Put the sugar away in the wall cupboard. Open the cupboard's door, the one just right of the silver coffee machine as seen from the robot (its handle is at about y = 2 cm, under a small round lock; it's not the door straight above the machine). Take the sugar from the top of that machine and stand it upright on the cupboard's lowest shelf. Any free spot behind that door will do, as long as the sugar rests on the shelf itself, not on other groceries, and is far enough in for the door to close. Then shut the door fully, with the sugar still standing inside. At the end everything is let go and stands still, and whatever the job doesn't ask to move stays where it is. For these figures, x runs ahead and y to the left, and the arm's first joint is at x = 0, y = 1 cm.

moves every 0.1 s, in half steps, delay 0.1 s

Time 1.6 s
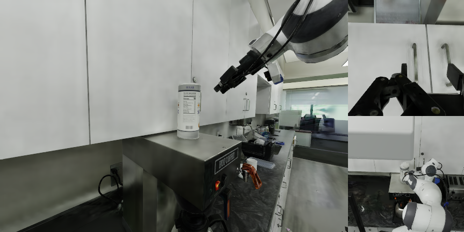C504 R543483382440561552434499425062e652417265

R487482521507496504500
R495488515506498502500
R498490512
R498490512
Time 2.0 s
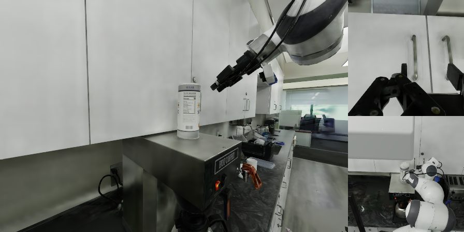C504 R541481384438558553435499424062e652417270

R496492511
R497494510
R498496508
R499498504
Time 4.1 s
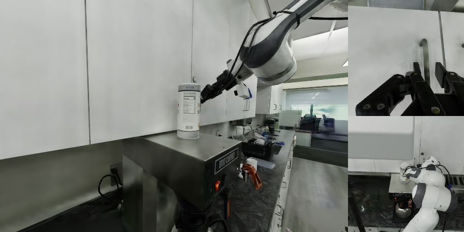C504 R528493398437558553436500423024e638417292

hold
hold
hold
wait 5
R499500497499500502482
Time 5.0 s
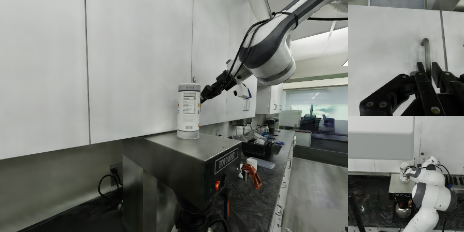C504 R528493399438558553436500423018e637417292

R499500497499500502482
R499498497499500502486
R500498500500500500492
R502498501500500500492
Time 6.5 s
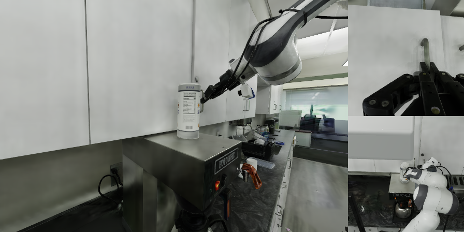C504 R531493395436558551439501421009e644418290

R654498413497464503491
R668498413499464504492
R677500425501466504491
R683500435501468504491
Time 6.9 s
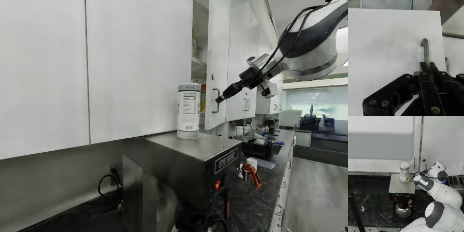C504 R551493384428559536455500411009e671429281

R684500450501470503491
R682500462503470503491
R680500476503472503491
R676500487504472501492
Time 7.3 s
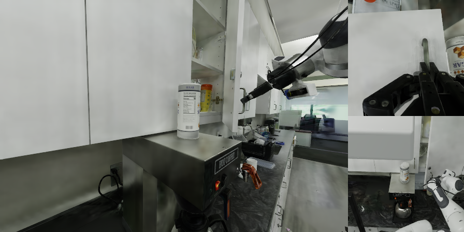C504 R571493377422558524469499405009e689443268

R675500499503472499491
R672502509503470497491
R670502521501470496492
R667502530502470494492
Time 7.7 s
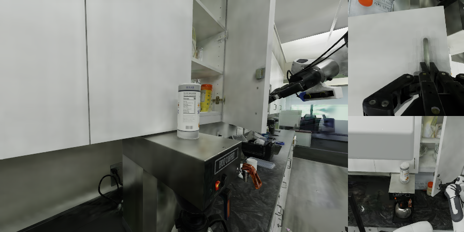C504 R597493377417555510487499401009e697456260

R665502542502472494492
R660502551501470492492
R654502562501468492492
R652502570501468492492
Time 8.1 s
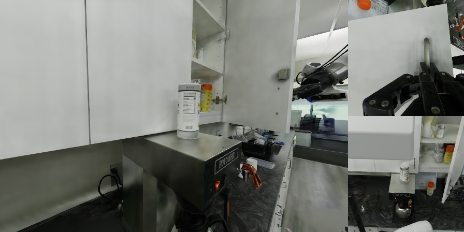C504 R619493382416554498503500400009e700461267

R645502578501470492492
R639504584501472492492
R622504583501478492492
R607504578499482491492
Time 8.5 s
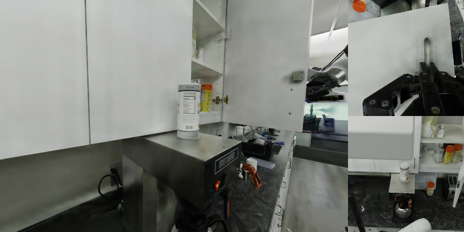C504 R636493391417554484519501402009e700463282

R584504565499488491492
R566504555501492492492
R549504539501496492492
R535504528501500492492
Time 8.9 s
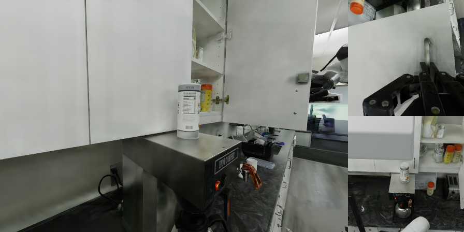C504 R645493398419554478527500404009e698465294

R525504521501504492492
R520504515501504492492
R519504514501504492492
R517504514501504492492
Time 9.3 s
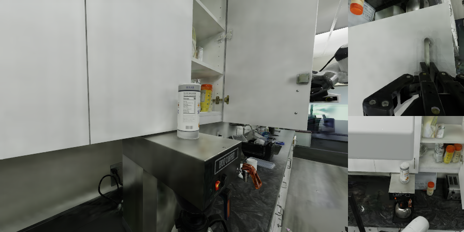C504 R646493399419555477528500404009e697465297

R517504514501504492492
R517504512501506492492
R517504512501506492492
R517504512501506492532
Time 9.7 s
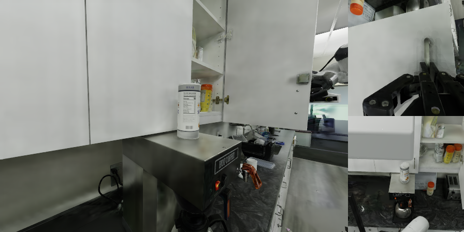C504 R646493399419555477528500404009e697466297

R515502511500504494532
R514502509500504494530
R511496506499504497521
R526492504498504499512
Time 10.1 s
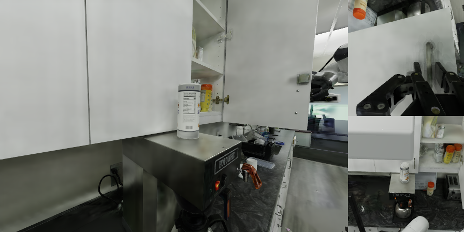C504 R647494401421557478527501404031e697466298

R542492505
R571490502
R592490494497502501500
R599488467497504501500
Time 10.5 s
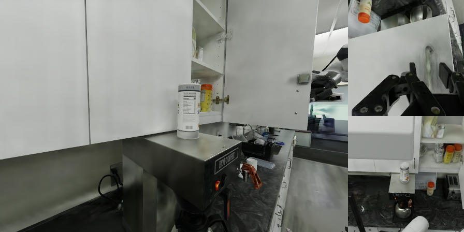C504 R654493403421558481523500403039e697466298

R597488441499506502500
R586488402501512503500
R578486369501516503500
R543484346503516503500
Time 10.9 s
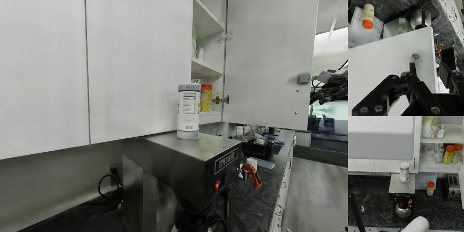C504 R670493396419558487515499401039e699467289

R508482339503516503500
R447484344501516503500
R401486351501516504500
R360490354498514506500
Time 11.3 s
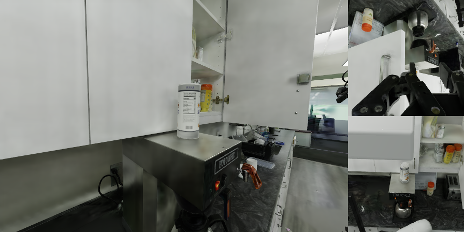C504 R673490375419558495507500400039e701466265

R336492355498514506500
R320494367499512508540
R311496376499512510540
R299498400500510513540
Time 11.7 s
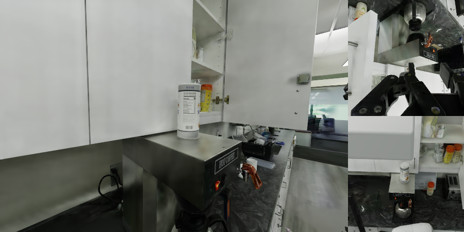C504 R656488360418558498502500400047e698466244

R293500417500510515537
R289500439500508515529
R288502449499506516521
R290504462497504516512
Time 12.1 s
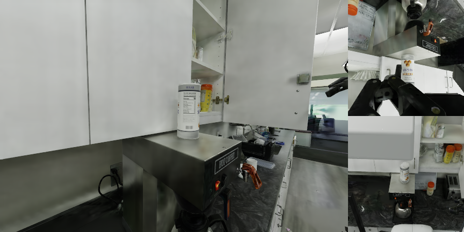C504 R625488350416554502498502400085e693469231

R292508469496504518500e496504492
R295512478496504518500e507492517
R296516487495506517500
R299522497495506517500
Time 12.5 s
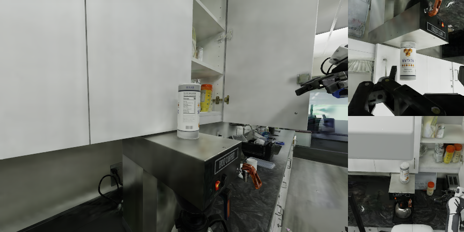C504 R597488349412547505496503400088e695469235

R303530506493504515500
R307536514493504515500
R309542519492504512500
R319550520490502512500
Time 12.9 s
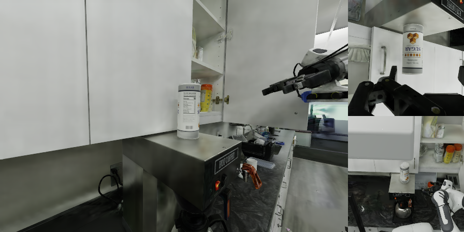C504 R568488353407537508493504400088e699465255

R330554519490502512500
R355552514493500510500
R379548512495498509500
R417540511498498508500
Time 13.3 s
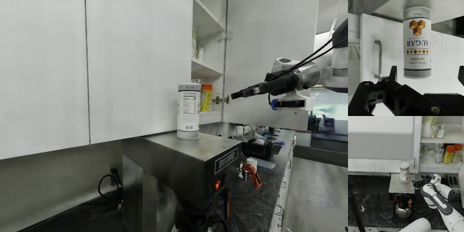C504 R545491355405530508492501400088e699461283

R444534510
R475528507
R495524503
R504524499
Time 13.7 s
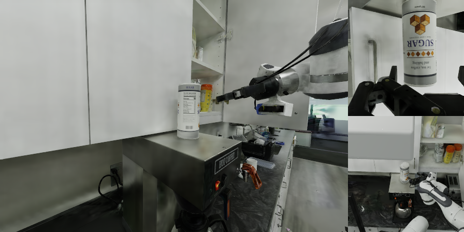C504 R535492356404527506493499400088e694462300

R509524497
R508526494
R508526494
R506524494
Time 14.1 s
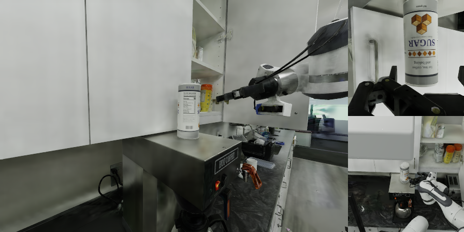C504 R535493357404527507493499400088e694462300

R506518494
R504512493
R504508495
R505504497
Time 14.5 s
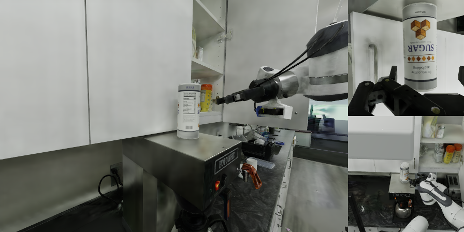C504 R535495356404528506493499400088e694462300

hold
hold
R500496500
R498496499
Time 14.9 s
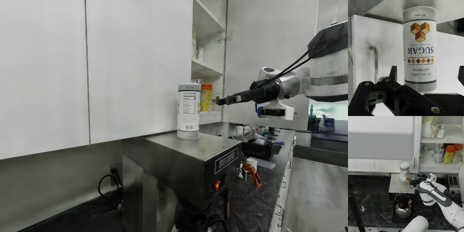C504 R536496356404528507493499400088e694461299

R498496499
R498496499
R498496499
R498496499
R498496499
R498496499
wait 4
R476502503
R452504506
R430506509
R415512515
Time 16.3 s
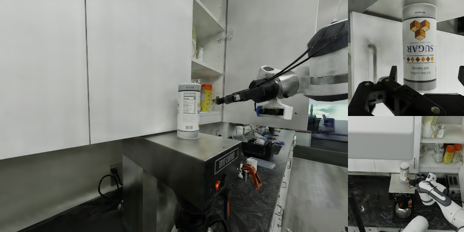C504 R534495356404528507493500400088e693461302

R410518519
R410520524
R414518525
R425514524
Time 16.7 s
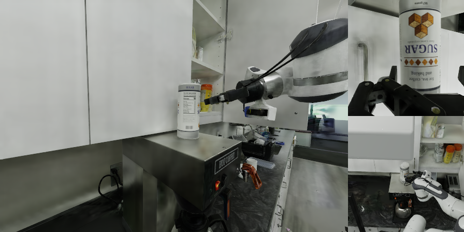C504 R520496356404527506494500400088e683460316

R436512524
R457510522
R464512520
R469512517
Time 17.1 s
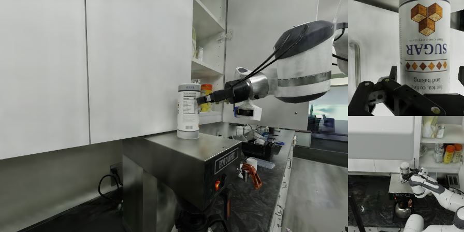C504 R513496357404527506494501400088e676459324

R470512516
R470512514
R471512512
R472512510
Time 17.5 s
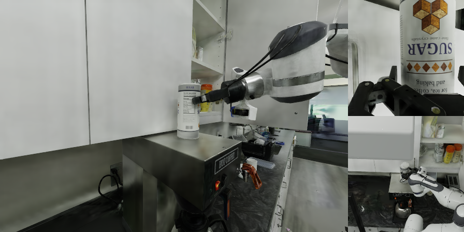C504 R510496357404527506494501400088e673459326

R472512508
R474514509
R479514508
R484514510
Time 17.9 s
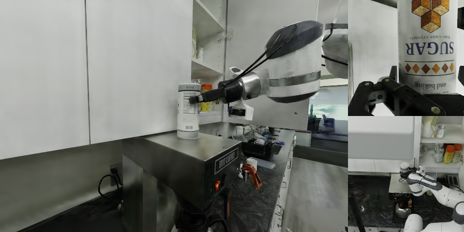C504 R507496357404527506494501400088e671459328

R488512511
R490512512
R492512512
R491510510
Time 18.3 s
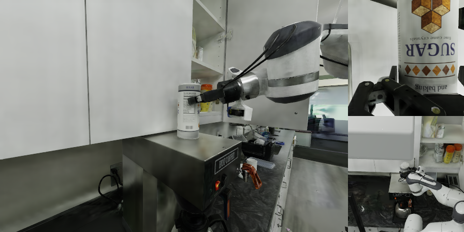C504 R507497357404527506494501400088e669459329

R492506506
R495502503
hold
hold
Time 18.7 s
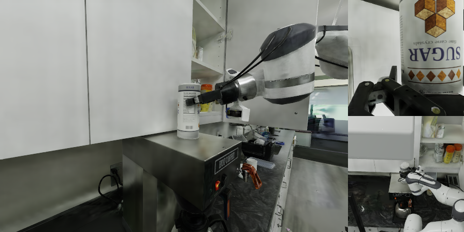C504 R505497358404528507493499400088e668458330

hold
hold
hold
hold
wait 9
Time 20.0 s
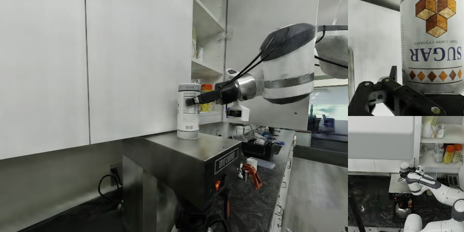C504 R505498358404528507492499400088e667458329

hold
hold
hold
R501500496501498503460
R501500496501498503460
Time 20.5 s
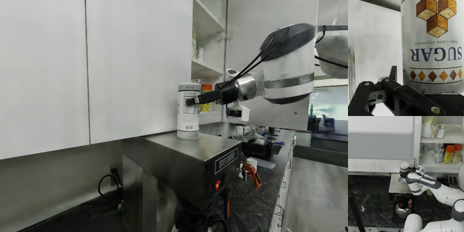C504 R506498359404528507492499400087e668458329

R501500498501498503460
R502500501499500502460
R500500500499500502460
R500500500500498500460
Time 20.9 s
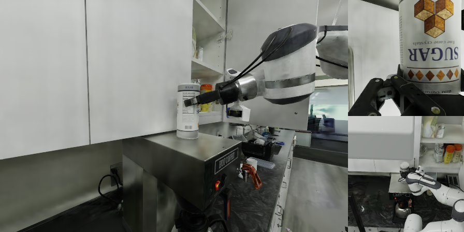C504 R506497358404528507493500400072e668458329

R500500500500498500460
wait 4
R503486497
R506470494
R518446491500502500490
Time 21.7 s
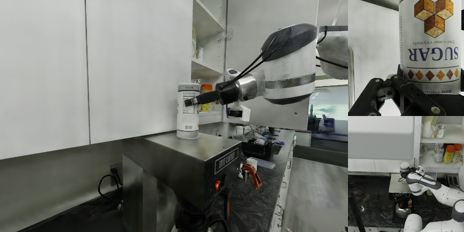C504 R506497358404528506494500400072e669458328

R526420491502506501490
R541408503500512500490
R552410515498518499490
R570428537497526495490
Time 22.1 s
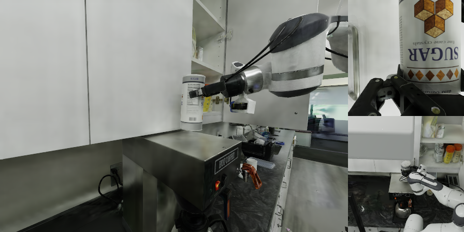C504 R512487359404525509491501400072e675455321

R581442555497532495490
R591448569497538495490
R597450577497542495490
R599448584497544497490
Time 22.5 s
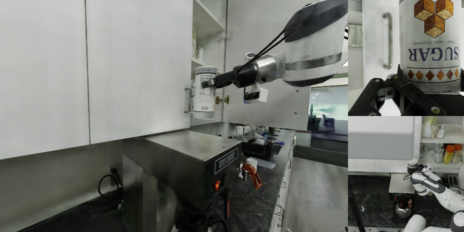C504 R524481368406526522478501403072e681450310

R598448588497544497490
R591452596497542497490
R582458604496540499490
R563466612498532499490
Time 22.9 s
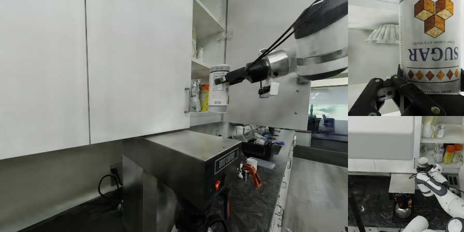C504 R541476381412527539460501408072e685445297

R546468618498526499490
R518472615497520501490
R496474610498516499490
R463474595500510500490
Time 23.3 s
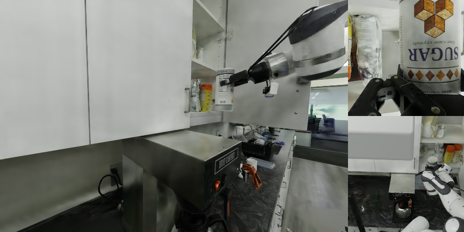C504 R551475396417527549449500414072e684443295

R440472584500506500490
R433470565
R435468553
R452466537504506499490
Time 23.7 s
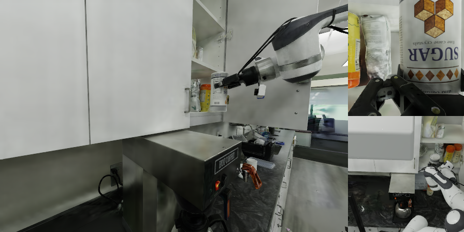C504 R546476406418529550448498415072e679442303

R468466528504506499490
R478466522504508501490
R483466520504508501490
R482466517503506503490
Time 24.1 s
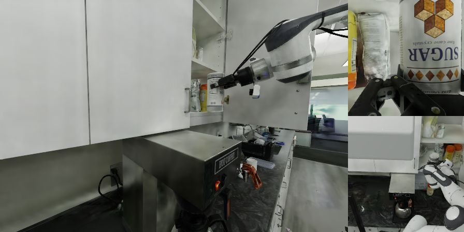C504 R545476407418529549448499415072e676441306

R482466517503506503490
R481470513504506501490
R485478508
R491488503
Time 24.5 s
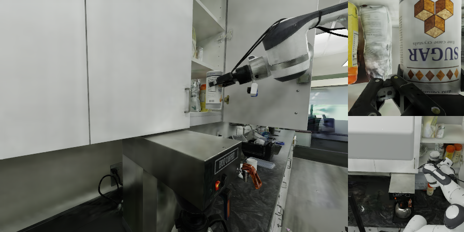C504 R543473409419527551447500415072e674440306

R498496499
R503498499
R505498497
R507498498
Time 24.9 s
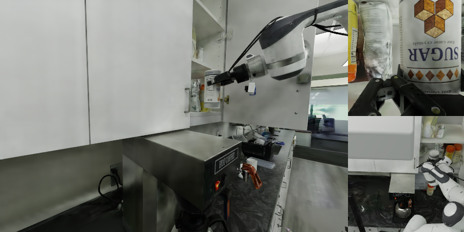C504 R542472410420528553445501416072e672439307

R507498498
R505500497
R506500496
R504500495
R502500494
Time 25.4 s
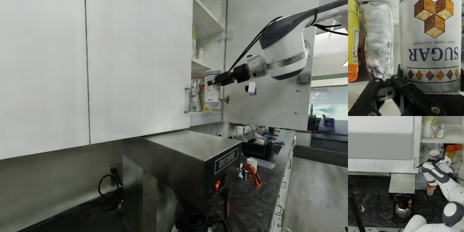C504 R542472410420528553445501417072e672438307

R500502494
R498504493
R498504493
R500504494
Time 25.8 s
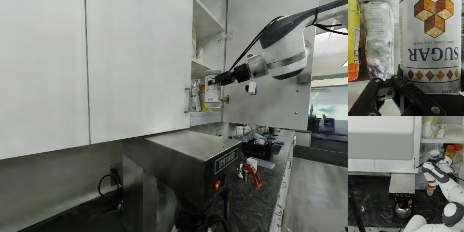C504 R542471410420528553445501417072e672438306

R499502496
hold
hold
hold
